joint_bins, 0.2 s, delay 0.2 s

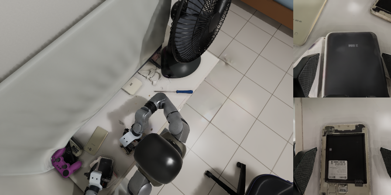R joints -64 -32 49 -33 100 71 -27, 149 65 43, -1 65 -76, 99 -11 -11, 81. L joints 34 65 31 -11 -36 3 -71, 170 233 37, 36 -70 -62, -88 -47 1, 82. Camera 86 -10 884, 18 -21 -96, -76 -65 0

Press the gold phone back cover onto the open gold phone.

128 128 128 128 128 128 128 254 128 131 133 127 124 132 126 255
